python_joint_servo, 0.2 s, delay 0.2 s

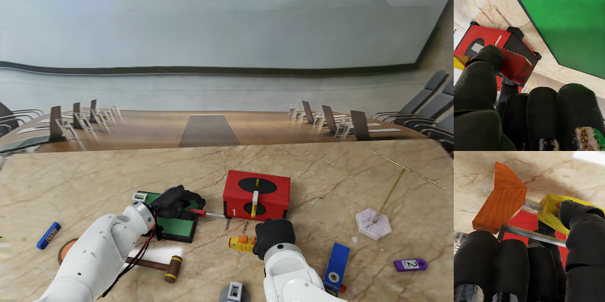R joints -88 -66 44 -107 -88 40 33, 412 -79 77, 23 40 -89, -93 35 -9, 16, tips 12 -132 185, 13 -158 185, -3 -130 114, 11 -124 105, 25 -126 96. L joints 58 -70 -53 -41 35 -44 5, 528 81 72, -23 -86 -45, 97 -25 -1, 9, tips -6 146 197, -9 153 183, -25 138 99, -4 131 97, 12 130 94. Camera 33 23 810, 70 -2 -71, -5 -100 -2
right.servo_j([-1.541, -1.143, 0.774, -1.872, -1.535, 0.705, 0.584])
right.gripper.move(0.016)
right.move_thumb(0.012, -0.132, 0.185)
right.move_index(0.013, -0.158, 0.185)
right.move_middle(-0.003, -0.130, 0.114)
right.move_ring(0.011, -0.124, 0.105)
right.move_little(0.025, -0.126, 0.096)
left.servo_j([1.011, -1.217, -0.922, -0.722, 0.618, -0.764, 0.082])
left.gripper.move(0.009)
left.move_thumb(-0.006, 0.146, 0.197)
left.move_index(-0.009, 0.153, 0.183)
left.move_middle(-0.025, 0.138, 0.099)
left.move_ring(-0.004, 0.131, 0.097)
left.move_little(0.012, 0.130, 0.094)

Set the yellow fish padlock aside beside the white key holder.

right.servo_j([-1.549, -1.152, 0.783, -1.849, -1.512, 0.695, 0.548])
right.gripper.move(0.000)
left.servo_j([1.011, -1.216, -0.917, -0.722, 0.613, -0.762, 0.085])
left.gripper.move(0.000)
left.move_thumb(-0.007, 0.146, 0.197)
left.move_index(-0.010, 0.154, 0.183)
